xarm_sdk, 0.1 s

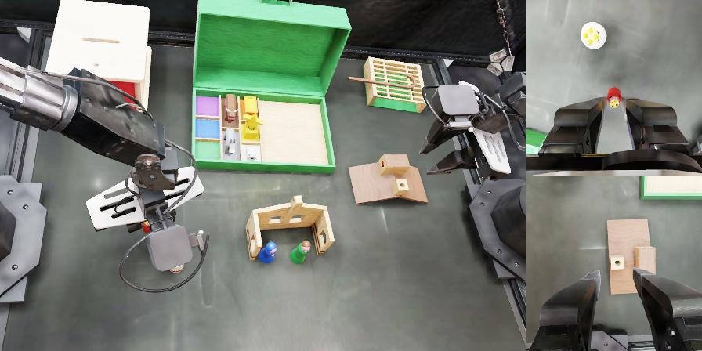R 67 -221 151, 0 34 -94, 100 1 0, 32. L 12 218 45, -3 1 -100, -37 93 2, 15. Camera -260 191 700, 46 -21 -86, -10 -98 19
right.set_servo_cartesian([66.9, -221.1, 151.1, -179.9, -19.9, 90.4])
right.set_gripper_position(511)
left.set_servo_cartesian([12.4, 217.8, 44.6, 178.9, -1.6, -158.4])
left.set_gripper_position(236)

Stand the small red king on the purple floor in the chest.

right.set_servo_cartesian([66.9, -221.1, 151.1, -180.0, -20.0, 90.4])
right.set_gripper_position(506)
left.set_servo_cartesian([15.3, 187.0, 69.1, 179.9, -2.1, -148.8])
left.set_gripper_position(0)
